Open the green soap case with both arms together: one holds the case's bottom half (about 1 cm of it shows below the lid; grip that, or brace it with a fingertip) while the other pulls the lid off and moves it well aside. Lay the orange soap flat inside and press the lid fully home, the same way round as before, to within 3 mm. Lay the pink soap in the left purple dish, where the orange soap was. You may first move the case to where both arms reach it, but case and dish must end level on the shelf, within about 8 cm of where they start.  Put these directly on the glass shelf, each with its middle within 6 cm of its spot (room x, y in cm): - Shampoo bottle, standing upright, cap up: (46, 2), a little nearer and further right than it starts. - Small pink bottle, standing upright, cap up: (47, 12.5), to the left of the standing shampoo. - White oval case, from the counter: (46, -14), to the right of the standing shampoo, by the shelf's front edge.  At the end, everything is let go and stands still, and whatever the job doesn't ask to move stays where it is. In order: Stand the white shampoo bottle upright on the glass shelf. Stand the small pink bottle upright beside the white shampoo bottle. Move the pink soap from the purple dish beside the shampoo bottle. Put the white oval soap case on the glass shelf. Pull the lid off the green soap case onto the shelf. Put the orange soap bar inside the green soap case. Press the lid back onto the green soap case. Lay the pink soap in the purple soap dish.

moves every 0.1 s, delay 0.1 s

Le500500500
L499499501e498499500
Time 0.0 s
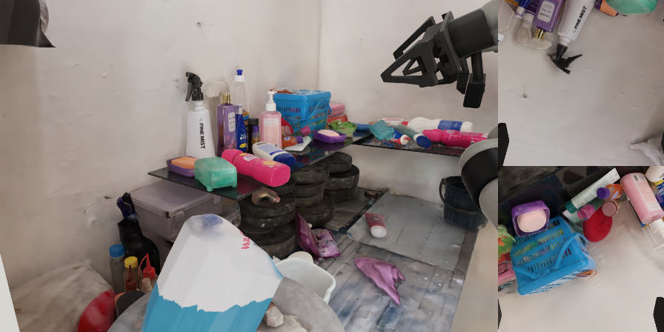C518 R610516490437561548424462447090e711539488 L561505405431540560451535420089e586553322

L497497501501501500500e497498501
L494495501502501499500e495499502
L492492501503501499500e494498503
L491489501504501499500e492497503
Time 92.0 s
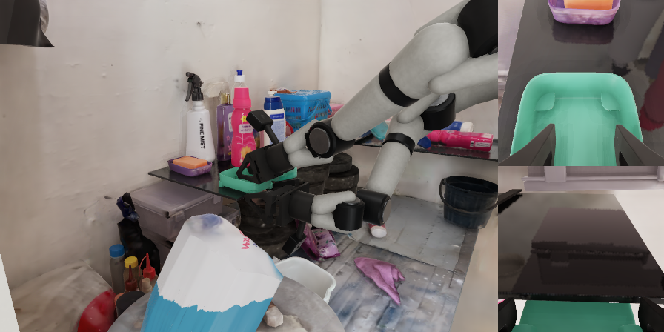C518 R506572431423500564436500423071e605528448 L499563438434548558566499575034e574492356

L497493502
L497493502
L497493502
L497493502
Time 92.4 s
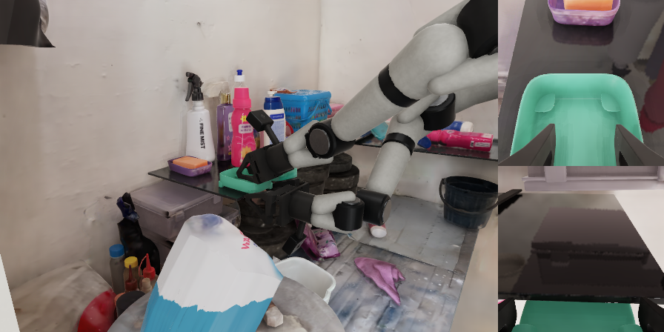C518 R506572431423500564436500423071e605528448 L499563438434547558566500575034e574492356

L497493502
L498493501
L498494500
L498495500
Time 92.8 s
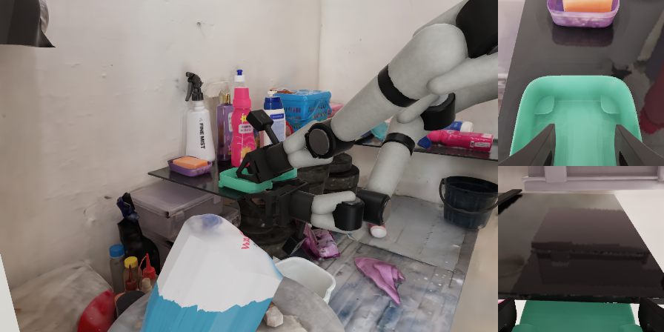C518 R506572431423500564436500423071e605528448 L498563439434547558566500575034e574492356

L499496500
L499497500
L499498500
hold
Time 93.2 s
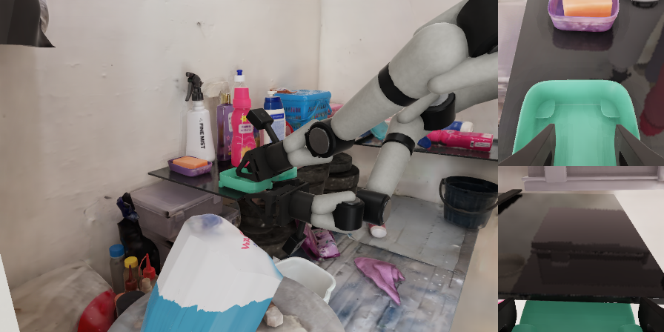C518 R506572431423500564436500423071e605528448 L498562439433546558566500575034e574491357

hold
L491479508
L483460515
L476466525501501499510
L477489529500502498510
L478512527498502496507
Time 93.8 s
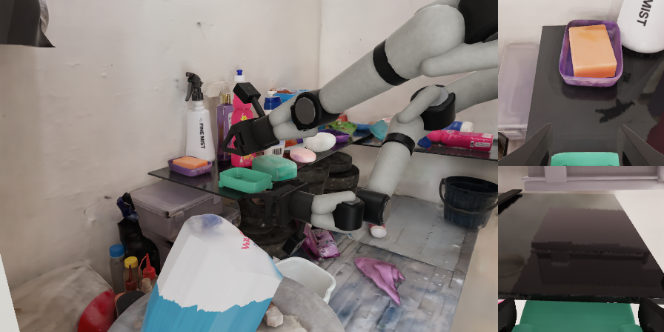C518 R506572431423500564436500423071e605528448 L488548446432544558565502576043e573490361

L488516519498502496500
L486508521500502497510
L481506526500502497510
L476507529500501497506
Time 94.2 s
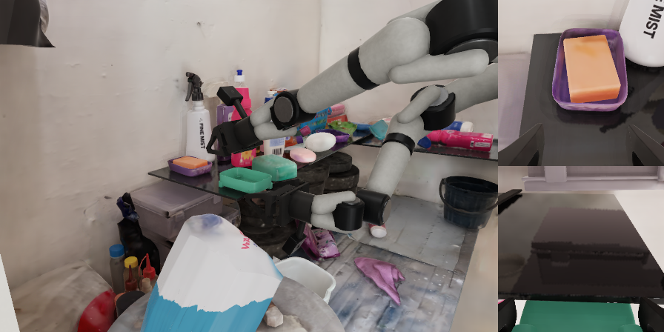C518 R506572431423500564436500423071e605528448 L479551453433546558566502575052e568494371

L488511522499502497500
L488512522499502497509
L483511524499502497509
L480509525499502498505
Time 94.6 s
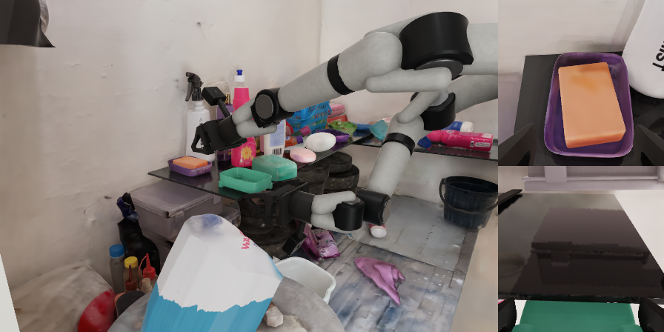C518 R506572431423500564436500423071e605528448 L470552460434548558566501575060e565500381

L489512524499503497500
L493515519499502497500
L494515514
L496514512
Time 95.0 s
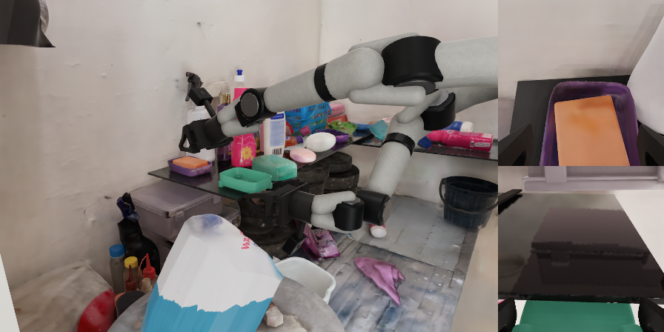C518 R506572431423500564436500423071e605528448 L464555466435549558567502574061e564506392

L498513511
L499511509
L500509508
L501507506
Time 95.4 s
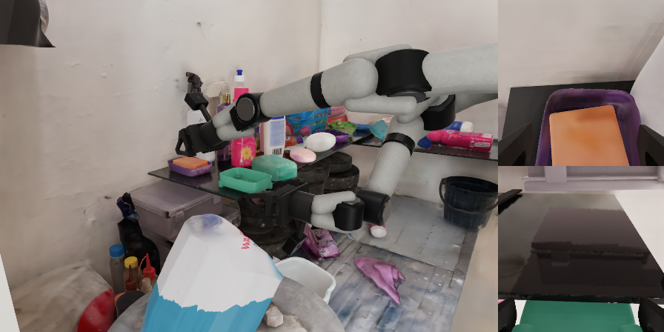C518 R506572431423500564436500423071e605528448 L462558469435549558567502574061e564509397

L503508505
L503511504
L502512503
L502509503
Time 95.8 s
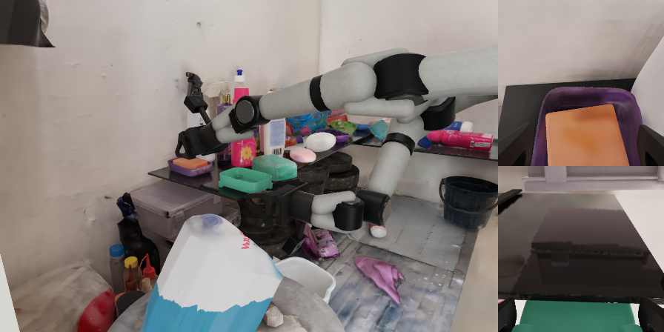C518 R506572431423500564436500423071e605528448 L462560469436550558567502574061e564511398

L503504503
L502502503
L502501503
L502501503
L502501503
L502501502
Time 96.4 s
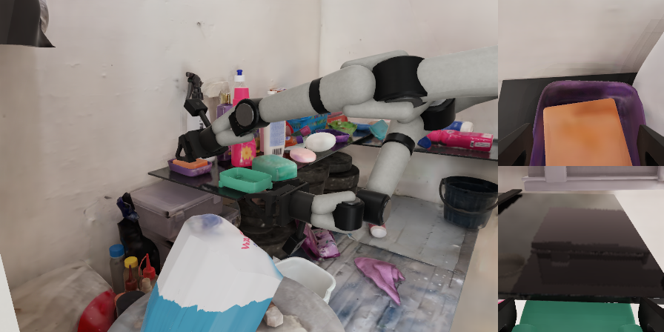C518 R506572431423500564436500423071e605528448 L462561470436550558568501574061e564511399

L501501502
L501501501
L501502501
hold
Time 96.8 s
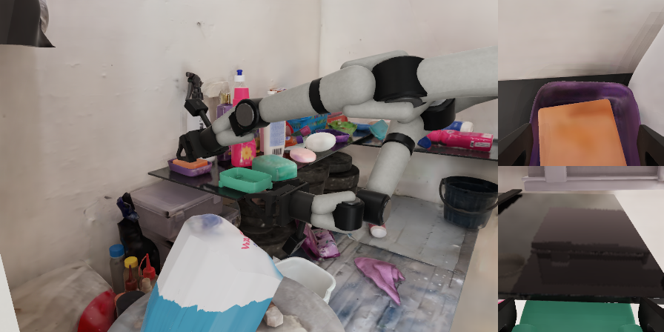C518 R506572431423500564436500423071e605528448 L463561470436550558568500573061e564511399

hold
hold
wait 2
L500500499500495500500
L500500499500491500500
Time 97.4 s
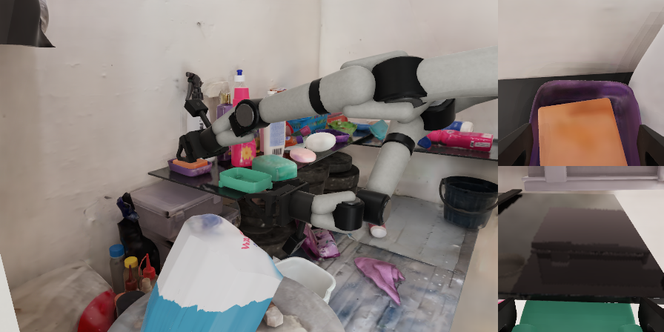C518 R506572431423500564436500423071e605528448 L462561469435551556566501575061e564512399

L501500501501489500500
L502500503501489500500
L502504503500494500500
L502506503
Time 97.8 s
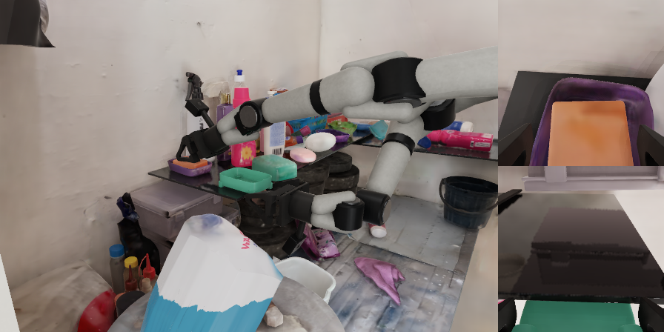C518 R506572431423500564436500423071e605528448 L463562470428550548556501583061e564512400

L500504500
L499504498
L499504499
L499506498
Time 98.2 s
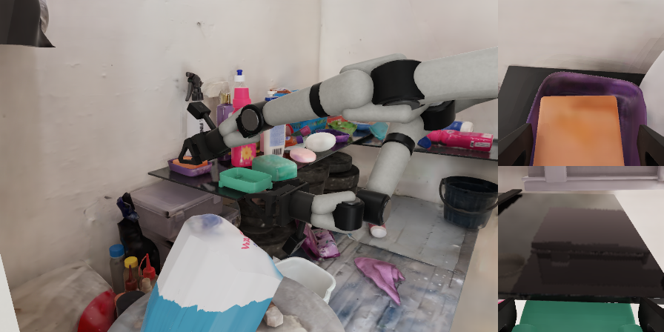C518 R506572431423500564436500423071e605528448 L463564470428550548556501583061e564513401

L499507498
L499504499
L500503499
L500503499
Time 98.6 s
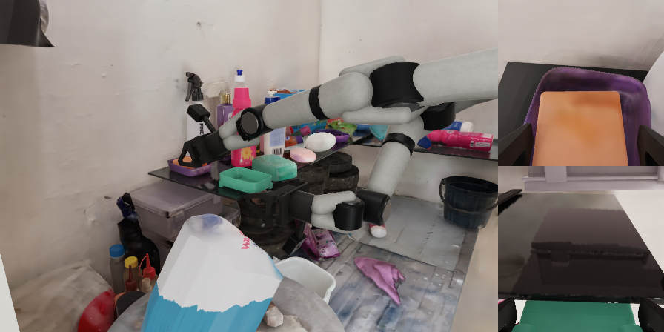C518 R506572431423500564436500423071e605528448 L463565470428550548556500583061e564514401

L500502499
L500503499
L500503499
L500502499
L500502499
L500502499
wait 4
L500502499
L500502499500499499495
L500501499500499499495
L500502499500500500490
L500501499500500500490
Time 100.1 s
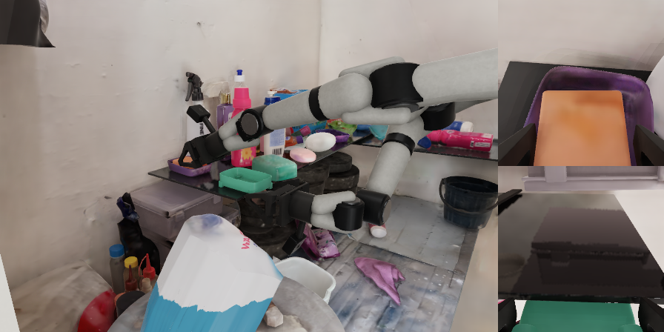C518 R506572431423500564436500423071e605528448 L462565470427550548555501583053e564514401

L500500500500500500490
L501499502500500500490
L500499500500500500495
L500499499500500500495
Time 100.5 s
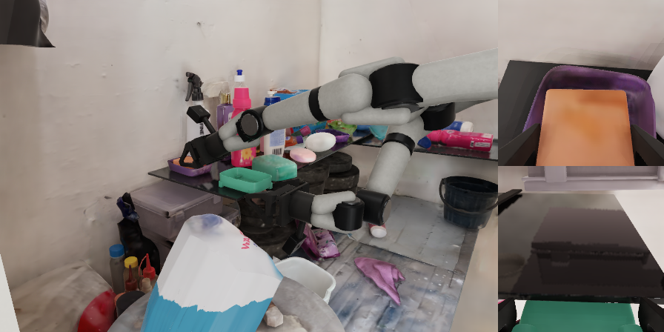C518 R506572431423500564436500423071e605528448 L462565470427550547555501584051e564514401

L500499500500500500495
L501499502500501500505
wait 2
L500486501
L501474501
L510461492
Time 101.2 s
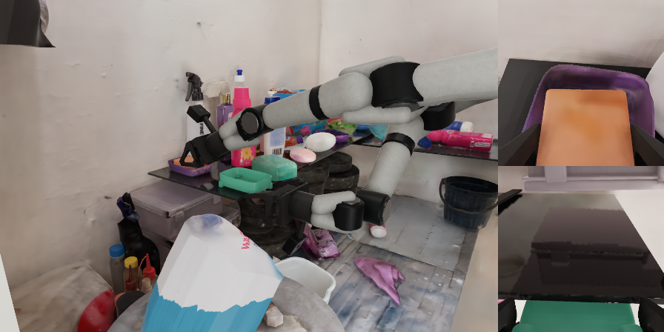C518 R506572431423500564436500423071e605528448 L464564470429552547556501583051e564511398

L517452483502501502500
L519464472501501503500
L516477467502500504500
L519490468502501502500
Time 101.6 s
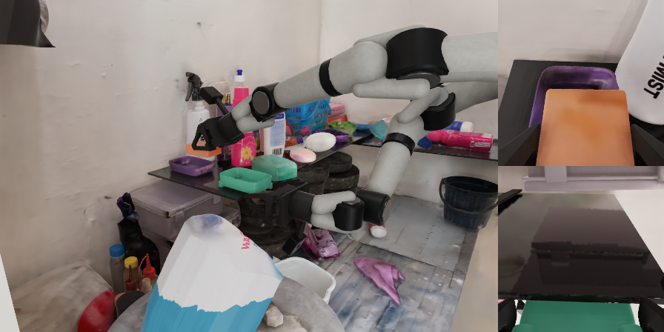C518 R506572431423500564436500423071e605528448 L474553463431552550559501581051e565501386

L512493480
L511488481502500502500
L516487478502501503500
L524490474501502502500
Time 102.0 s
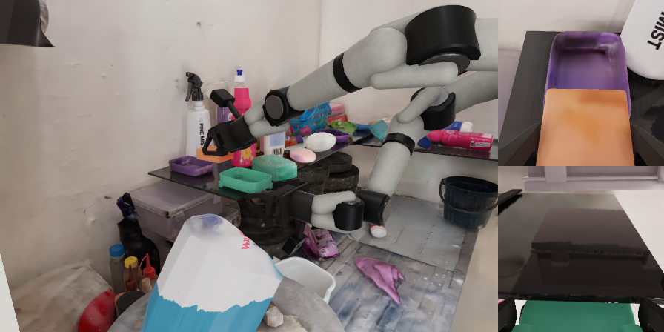C518 R506572431423500564436500423071e605528448 L483555456433553553562500578051e568495374

L511490480
L510488481502500503500
L516489478502501503500
L524492476501503503500
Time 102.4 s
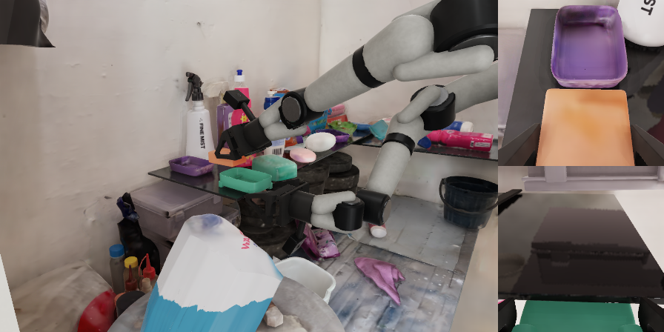C518 R506572431423500564436500423071e605528448 L491555448435553555564500577051e571491365

L511490481502501503500
L506494487502500503500
L506501490502500503500
L509506493
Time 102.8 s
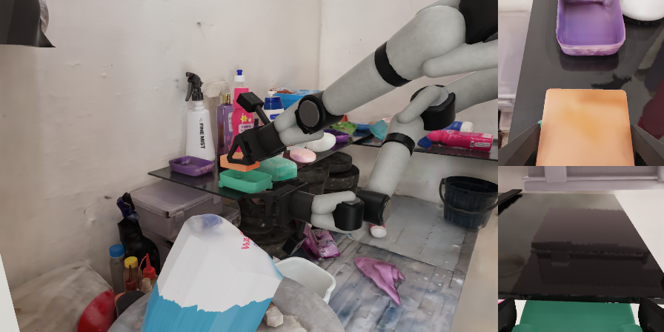C518 R506572431423500564436500423071e605528448 L497556442436552556566500575051e575489358

L504504491501500502500
L501499493
L500502496
L498501500
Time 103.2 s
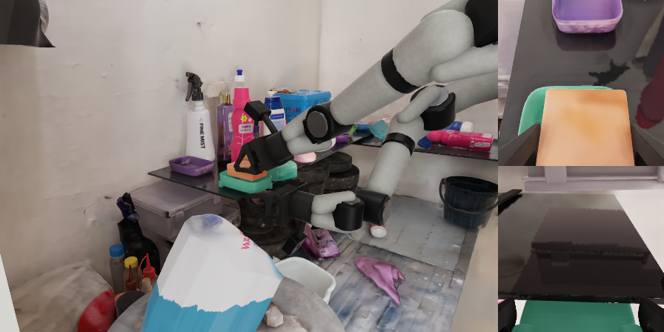C518 R506572431423500564436500423071e605528448 L499559439436552556566500575051e575490356

L497501500
L497503500
L497503500
L497502499
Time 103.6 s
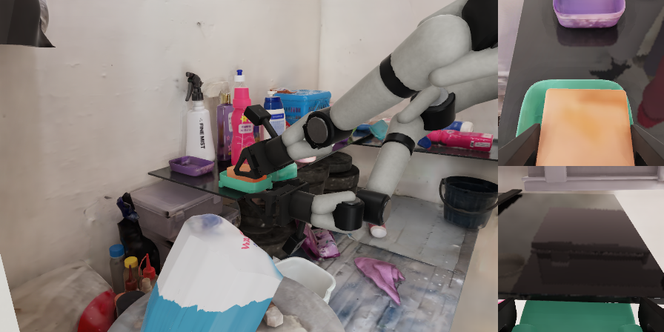C518 R506572431423500564436500423071e605528448 L499561439436552556566499576051e575491356

L497500500
L497498501
L498498501
L498498501
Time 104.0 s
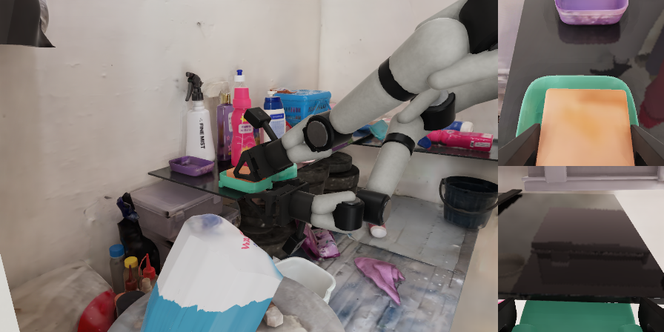C518 R506572431423500564436500423071e605528448 L498562438435551556565499576051e574491356

L498498501
L498498501
L499498501
L499498500
L499498500
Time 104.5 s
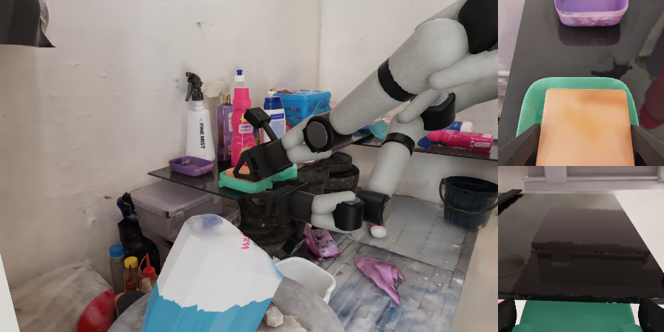C518 R506572431423500564436500423071e605528448 L498562439435550557565500576051e574491357

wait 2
L498499499
L497499497
L497499497500500500514
L499500498500500500510
L499500498500500500506
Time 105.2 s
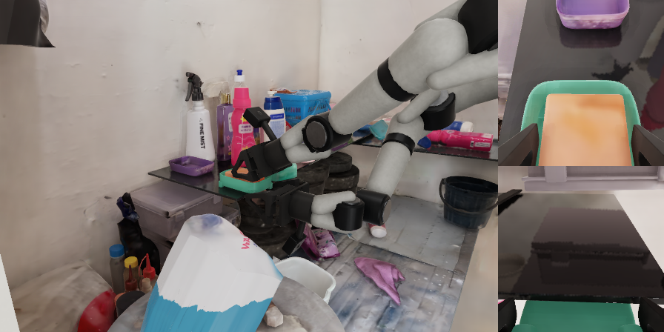C518 R506572431423500564436500423071e605528448 L497562438434550557565500576060e574491356

hold
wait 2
L503482500499501499500
L505464501498502498500
L511458501494505495508
